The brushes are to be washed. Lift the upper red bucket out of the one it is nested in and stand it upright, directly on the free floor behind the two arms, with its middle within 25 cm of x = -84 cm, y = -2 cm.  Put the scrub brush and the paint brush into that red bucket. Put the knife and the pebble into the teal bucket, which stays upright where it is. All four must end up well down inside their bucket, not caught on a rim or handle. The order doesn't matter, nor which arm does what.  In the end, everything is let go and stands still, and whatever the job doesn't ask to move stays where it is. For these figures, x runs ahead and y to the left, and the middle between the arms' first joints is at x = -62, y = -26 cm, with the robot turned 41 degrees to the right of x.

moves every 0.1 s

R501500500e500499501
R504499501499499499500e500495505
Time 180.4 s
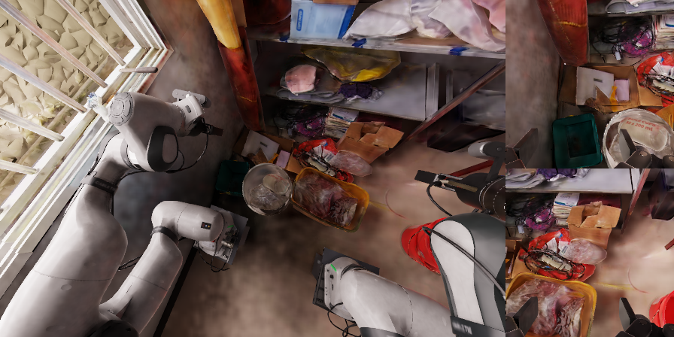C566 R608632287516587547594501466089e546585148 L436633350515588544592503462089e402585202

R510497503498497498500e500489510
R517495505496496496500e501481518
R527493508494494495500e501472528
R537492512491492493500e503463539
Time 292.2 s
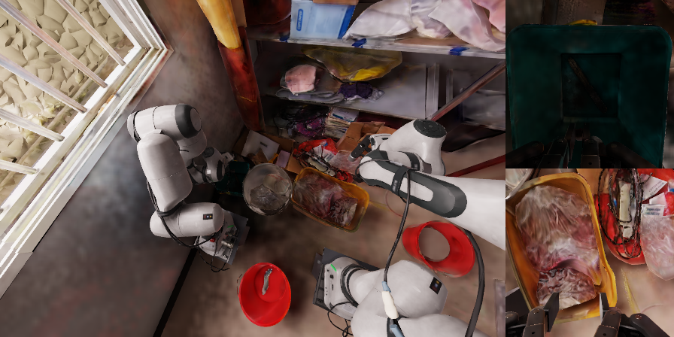C566 R587694311492600498571507570049e581559216 L411765346500600500598500481013e413595331

L500494498
L500494499
L500495500
L500497500
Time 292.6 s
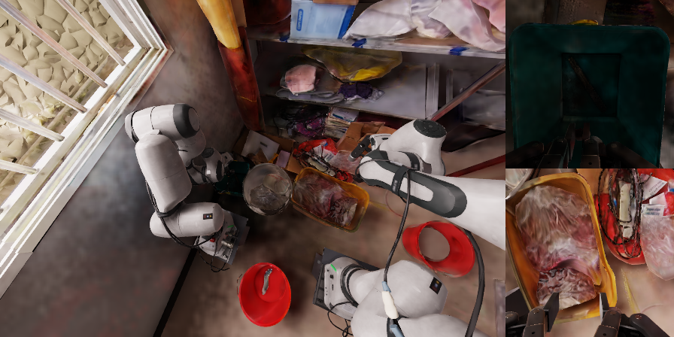C566 R587694311492600498571507570049e581559216 L411764346500600501598500483013e412594330

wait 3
L500502500
L500502500
L500502500
L500502500
L500502500
hold
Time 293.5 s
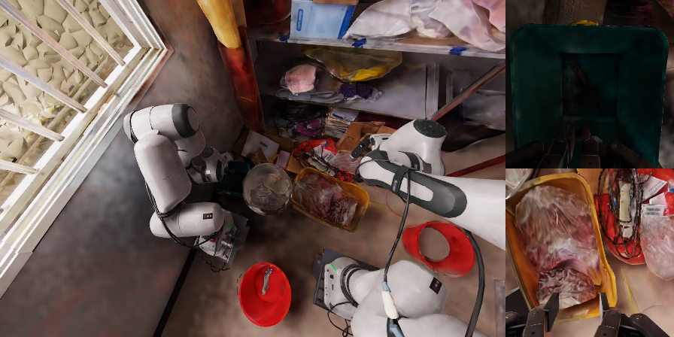C566 R587694311492600498571507570049e581559216 L411763346500600500598500483013e412593330

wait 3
L500501501
L500501502
L500516501
L500531501
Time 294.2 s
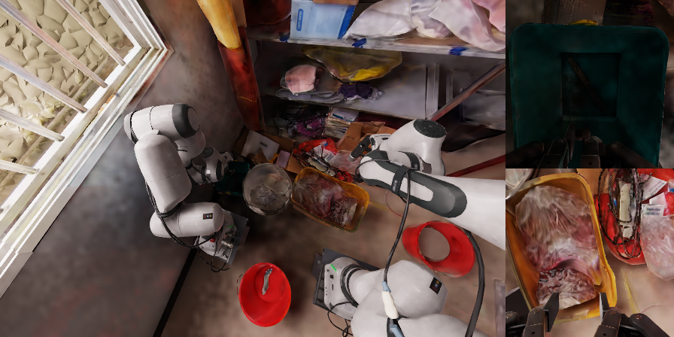C566 R587694311492600498571507570049e581559216 L411764346501600500598500483013e412594330

L500537500500501501490
L500547500
L500552502
L499557503
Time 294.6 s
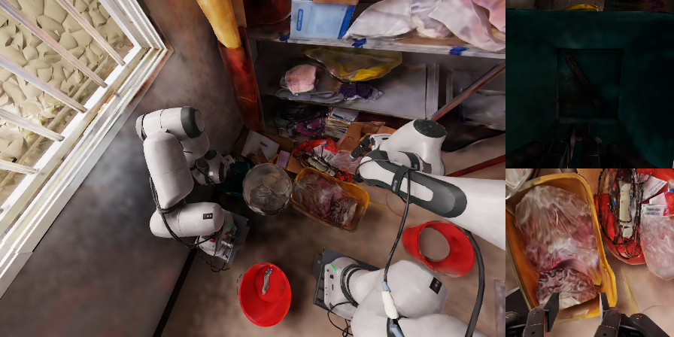C566 R587694311492600498571507570049e581559216 L412775345501600498598499482013e411605336

L499545503502502501490
L499546503503502501490
L499546504503502501490
L499550504503501501490
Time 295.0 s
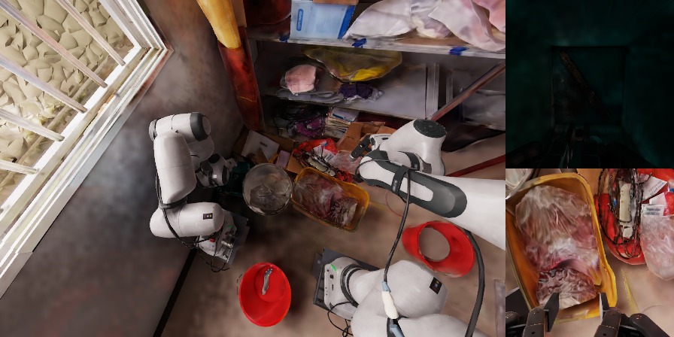C566 R587694311492600498571507570049e581559216 L412787345501600498598499482013e411618340

L499541504503501501490
L499544503503501501490
L499546503503501501490
L499551503503501501490
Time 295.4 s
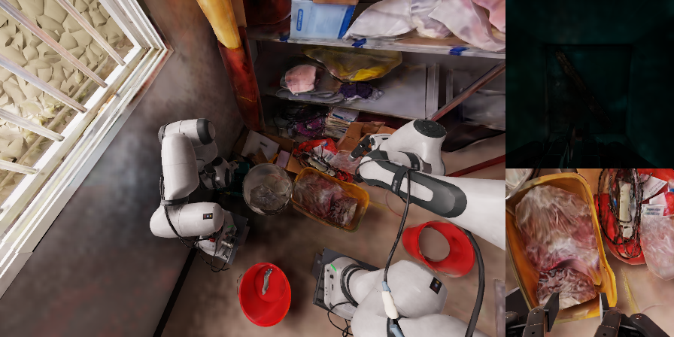C566 R587694311492600498571507570049e581559216 L412798345501600497598499482013e411629343

L499541503503501501490
L499544503503501501490
L499547503503501502490
L499552503503501502490
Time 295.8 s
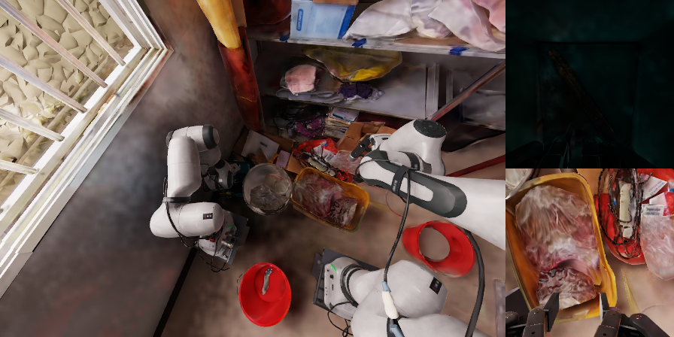C566 R587694311492600498571507570049e581559216 L412810345501600497598499482013e411640343

L499542502503502502490
L498545501503501502490
L497547501503501501490
L497552502503501502490
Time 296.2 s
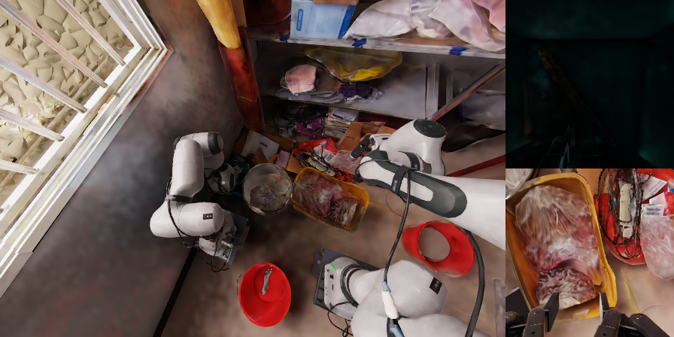C566 R587694311492600498571507570049e581559216 L412821346501600498598499481013e411652342

L497542501
L497530500502501501519
L497518499501501501519
L497509500501501501519
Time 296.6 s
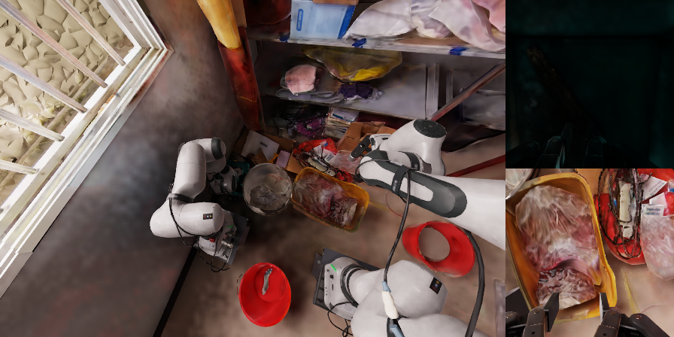C566 R587694311492600498571507570049e581559216 L412829346501600499598499481021e412660340

L497505500501501501511
L497503498
L497503497
L497503497
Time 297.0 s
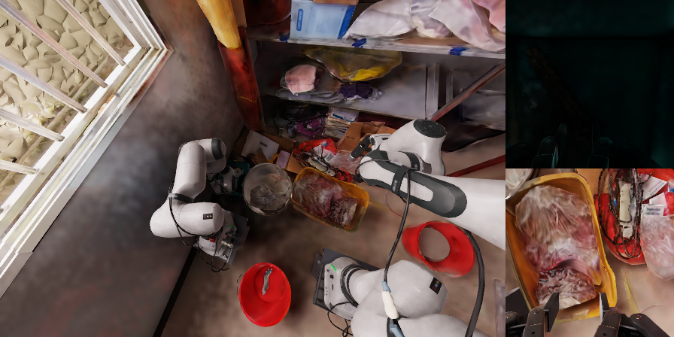C566 R587694311492600498571507570049e581559216 L412830346501600499598499481032e412661340

L497502498
hold
hold
L500499502
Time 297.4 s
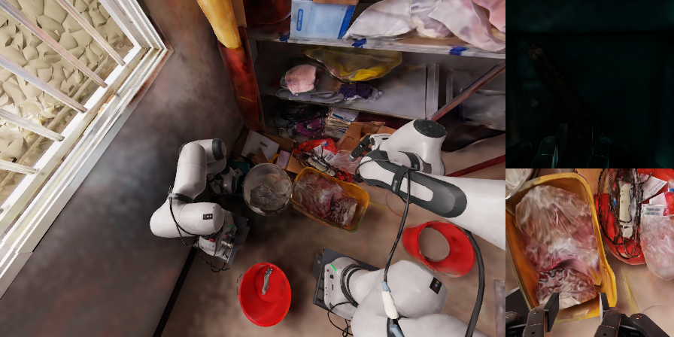C566 R587694311492600498571507570049e581559216 L411830345500600499598500480032e412661340

L501499502
L501483501
L500467500
L500444498
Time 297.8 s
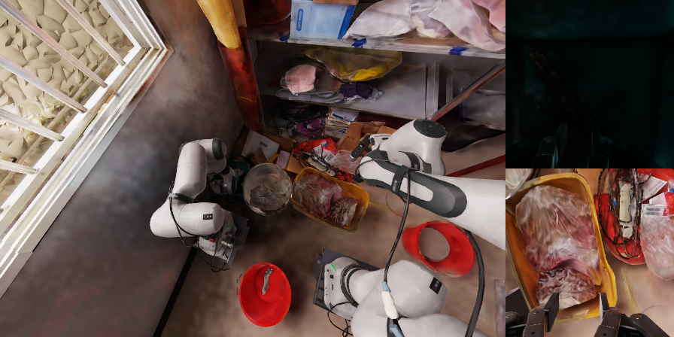C566 R587694311492600498571507570049e581559216 L412828347500600502598501480032e412659341

L500424496
L500410494
L500426492496499500500
L500423489496499500500
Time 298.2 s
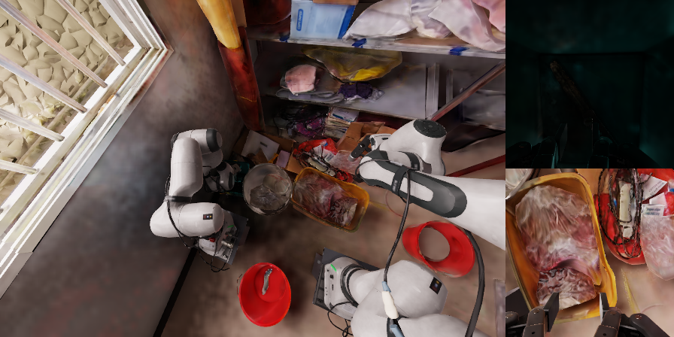C566 R587694311492600498571507570049e581559216 L411811349500600503598501480032e412643343

L501421487496499500500
L501414485496499500500
L501430486496499500500
L500426485496499500500
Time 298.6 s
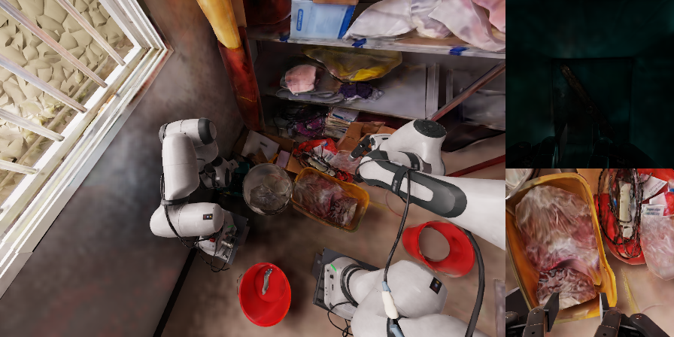C566 R587694311492600498571507570049e581559216 L412793350500600504598501480032e412625342

L500423485495499500500
L500415485495499500500
L500431486496499500500
L500426485496499500500
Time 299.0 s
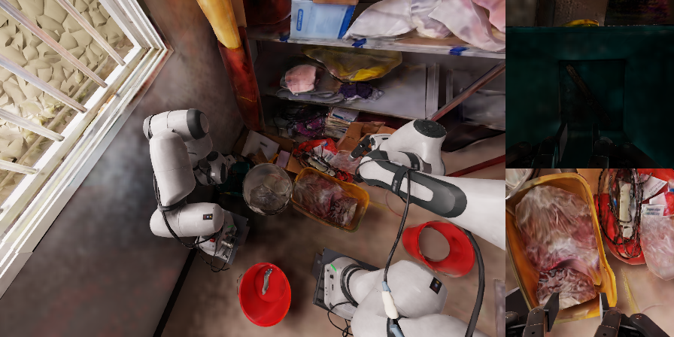C566 R587694311492600498571507570049e581559216 L412775350500600503598501480032e413607337

L500446484496499500500
L500462484496499500500
L500476485496499500500
L500486486497499500500
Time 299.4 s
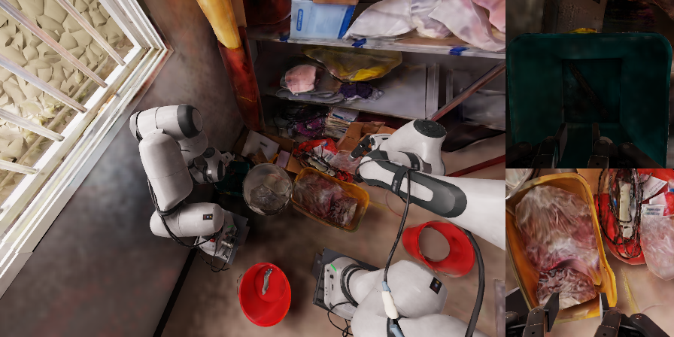C566 R587694311492600498571507570049e581559216 L412766348500600502598501480032e413597332

L500490488497499500500
L500492491
L500493496
L500495499
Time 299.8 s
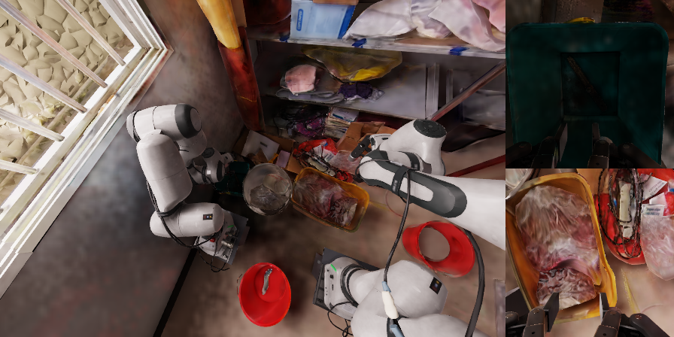C566 R587694311492600498571507570049e581559216 L412764345500600500598500480032e413594330

L500497501
hold
hold
L500502501
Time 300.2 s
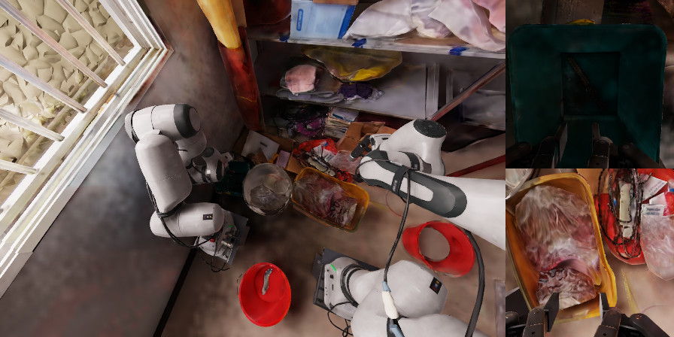C566 R587694311492600498571507570049e581559216 L412763346500600500598500480032e413593330

L499502501
L499502500
L499502501
L500502501
L500502501
L500502501
L500502501
L500502501
L500502501
L500502501
L500502501
L500502501
L500502501
L500502501
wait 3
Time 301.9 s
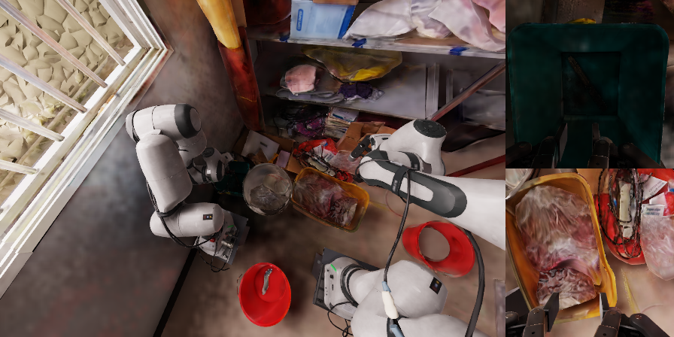C566 R587694311492600498571507570049e581559216 L411764346500600500598500481032e413593329

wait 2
L499483499
L497466498
L495443496501501500495
L493422491500502500495
L491408487
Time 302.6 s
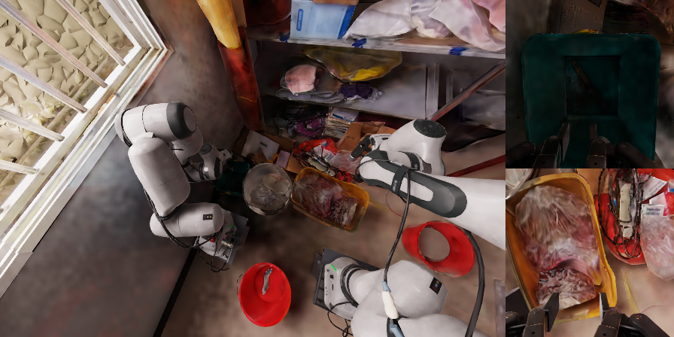C566 R587694311492600498571507570049e581559216 L411754348499600501598501480027e414584322

L493424485
L493422483500502500500
L493422480
L492416480500503500500
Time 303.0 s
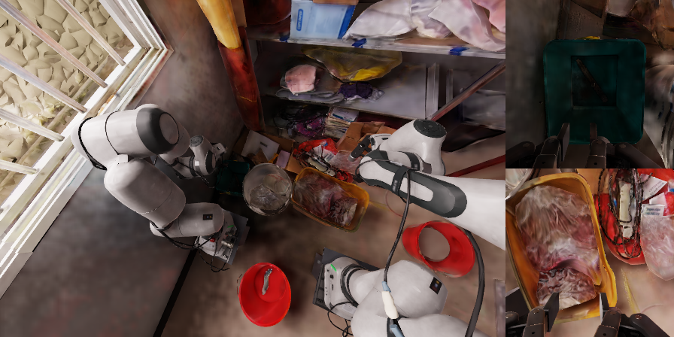C566 R587694311492600498571507570049e581559216 L408734347499600500598501479027e414567300

L493410481501503500500
L496430483502503500500
L496429482502502501500
L494429480502503501500
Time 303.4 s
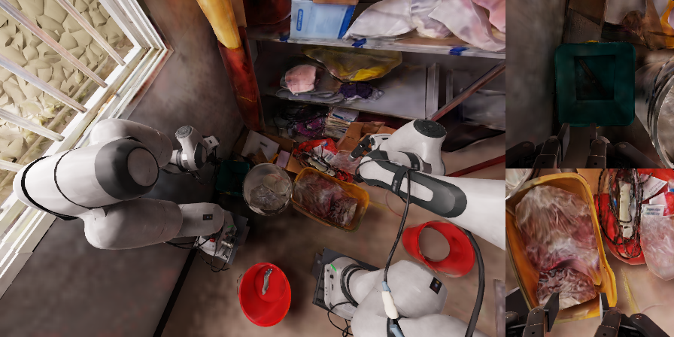C566 R587694311492600498571507570049e581559216 L407714345500600500597500478027e415558272

L492422481501503501500
L488415482502502502500
L486412481503502502500
L484411482504502502500e505530390
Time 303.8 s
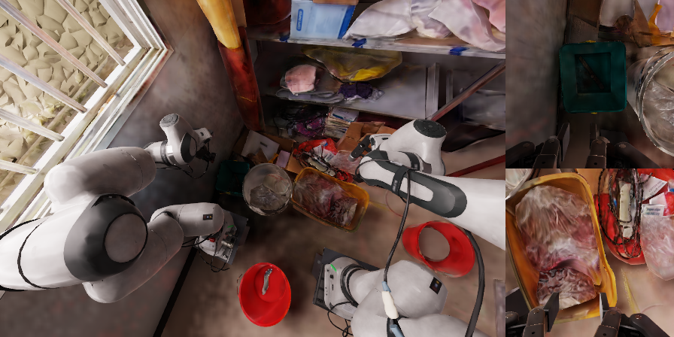C566 R587694311492600498571507570049e581559216 L407691343500600500597500476027e416559244

L482412483504502503500e504534404
L482414483504502503500
L483416483503503503500
L483417483503503503500
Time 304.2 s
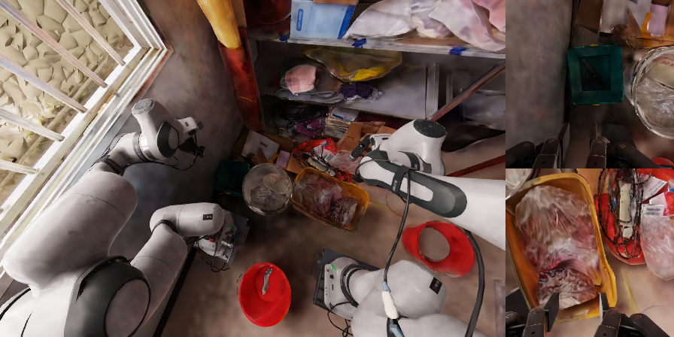C566 R587694311492600498571507570049e581559216 L404669340500600503596501474027e417567223

L482418484502502504500
L480419484502502504500
L479419485502502504500
L479420485502501504500
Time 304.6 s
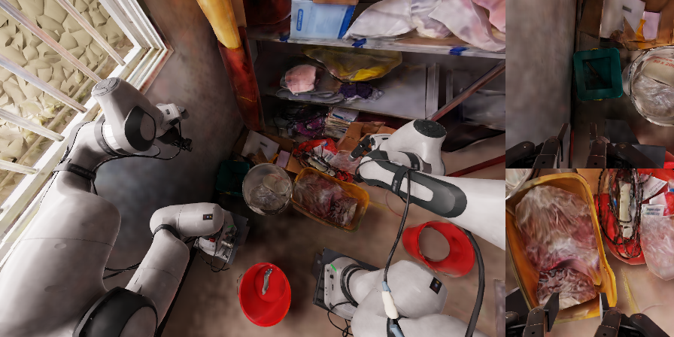C566 R587694311492600498571507570049e581559216 L402642336499600507595503470027e417574212

L478420485501501505500
L477420485501501505500
L475420486501501505500
L471421488500500504500
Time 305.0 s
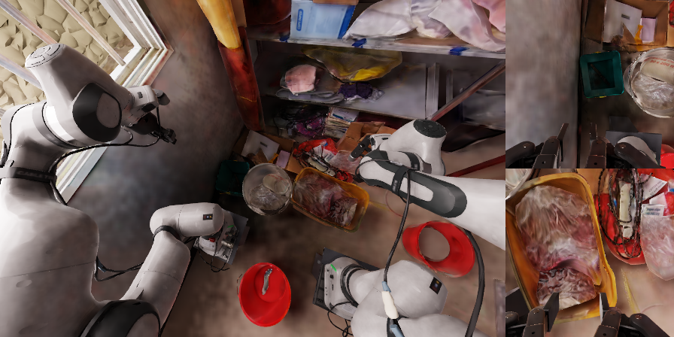C566 R587694311492600498571507570049e581559216 L399619333498599511595506468027e417576210

L467422490500500504500
L459424493499500504500
L452427497499499504500
L445431501498499504500
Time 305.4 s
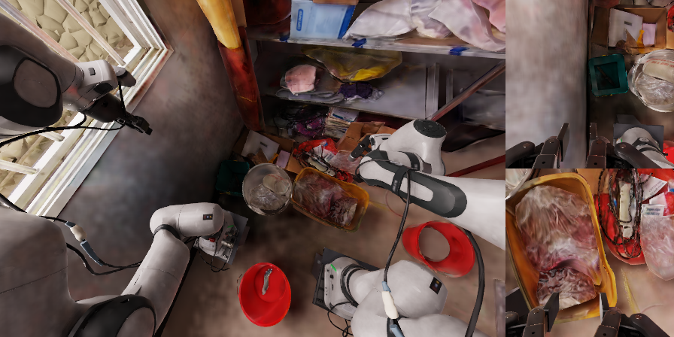C566 R587694311492600498571507570049e581559216 L391597330496599515594509466027e416573213

L439434504498498504500
L433439507497498504500
L429443508497498503500
L426447509497498503500
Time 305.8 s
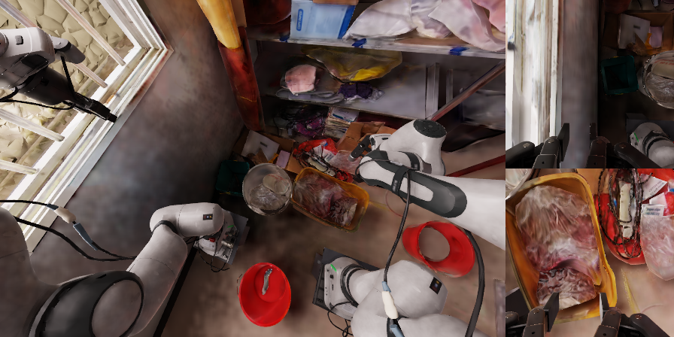C566 R587694311492600498571507570049e581559216 L375580332495598517593510465027e414567223

L424449510496497503500
L424450510496497503500
L424450511496497503500
L444462508496497503500
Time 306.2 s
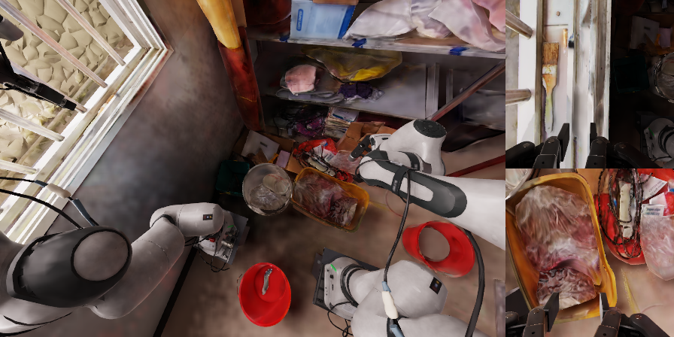C566 R587694311492600498571507570049e581559216 L355567335495598518593511466027e410561236

L465475505496497503500
L483486502496498502500
L491491499497498502500
L492494496498498501500
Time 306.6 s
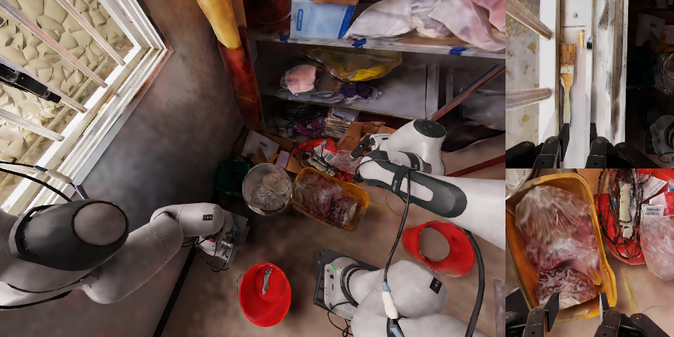C566 R587694311492600498571507570049e581559216 L350563337493598516593512466027e409559245

L492496494
L493497494
L495499497
L497500499
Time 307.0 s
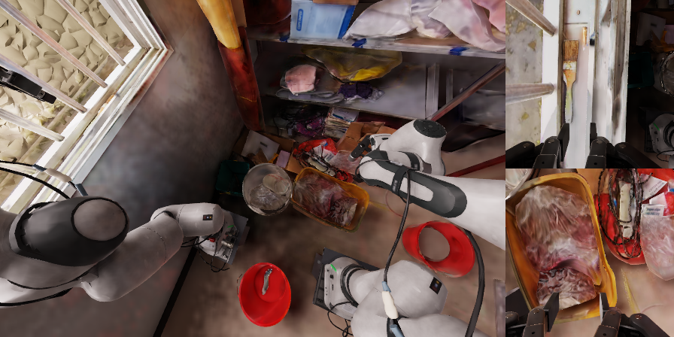C566 R587694311492600498571507570049e581559216 L349562336493599515594512467027e409559246

L498501500
hold
hold
hold
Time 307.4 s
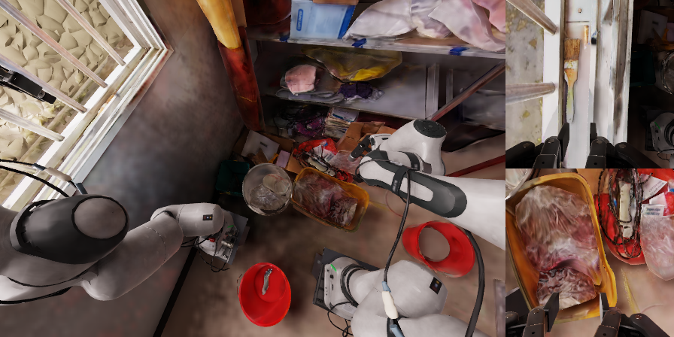C566 R587694311492600498571507570049e581559216 L348562336492599514594512467027e408559246

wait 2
L496514503
L492528507
L492530507
L490539510
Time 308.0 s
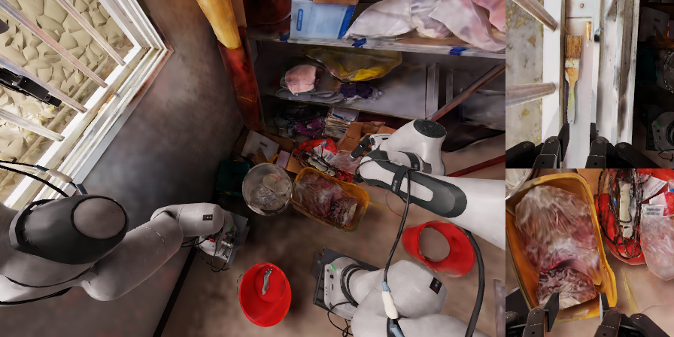C566 R587694311492600498571507570049e581559216 L346567337492599513594512467027e408559246

L489543511
L489545510
L489549510
L489550510
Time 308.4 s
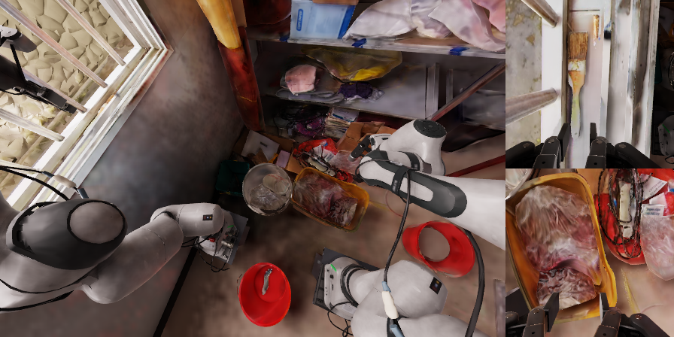C566 R587694311492600498571507570049e581559216 L342578341492599512594511467027e408559244

L490548509
L494536506
L498526502
L500519500
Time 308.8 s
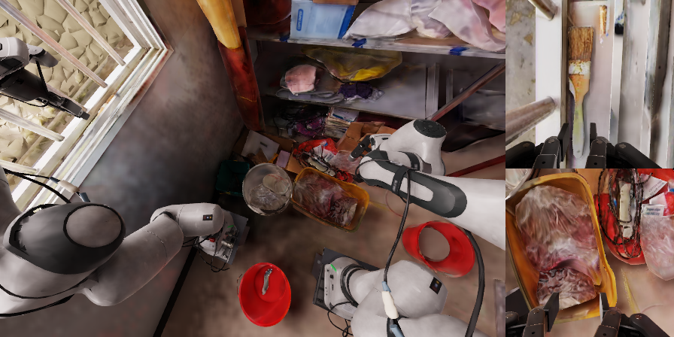C566 R587694311492600498571507570049e581559216 L340588343493599512594511466027e408560242

L501517499
L501518498
L496517500
L492516501
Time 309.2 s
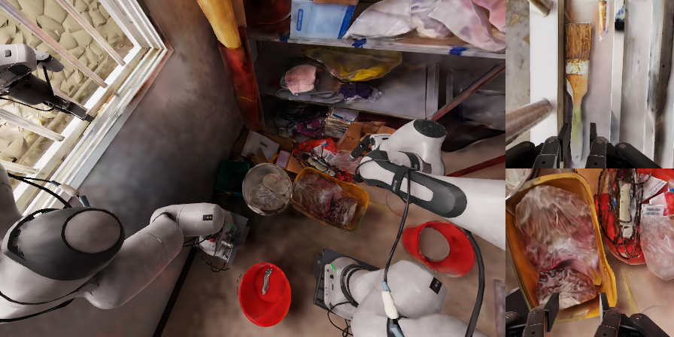C566 R587694311492600498571507570049e581559216 L340591343493599512593511466027e408560241

L492513502
L495512501
L497512501
L498514501
